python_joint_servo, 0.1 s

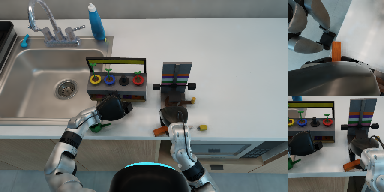R joints -18 -10 29 -20 -87 31 58, 283 -52 24, -15 28 -95, 91 41 -2, 19, tips -42 73 120, -37 98 115, -61 44 48. L joints -33 42 -34 26 101 -24 46, 384 135 12, 56 1 -83, 1 -100 -1, 31, tips 39 69 122, 41 106 117, 60 45 47. Camera 2 -2 722, 51 4 -86, 5 -100 -2
right.servo_j([-0.308, -0.167, 0.515, -0.343, -1.522, 0.542, 1.017])
right.gripper.move(0.019)
right.move_thumb(-0.042, 0.073, 0.120)
right.move_index(-0.037, 0.098, 0.115)
right.move_middle(-0.061, 0.044, 0.048)
left.servo_j([-0.574, 0.741, -0.600, 0.461, 1.760, -0.411, 0.807])
left.gripper.move(0.031)
left.move_thumb(0.039, 0.069, 0.122)
left.move_index(0.041, 0.106, 0.117)
left.move_middle(0.060, 0.045, 0.047)

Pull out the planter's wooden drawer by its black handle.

right.servo_j([-0.291, -0.157, 0.520, -0.327, -1.539, 0.557, 0.985])
right.gripper.move(0.001)
left.servo_j([-0.593, 0.746, -0.626, 0.475, 1.742, -0.384, 0.811])
left.gripper.move(0.028)
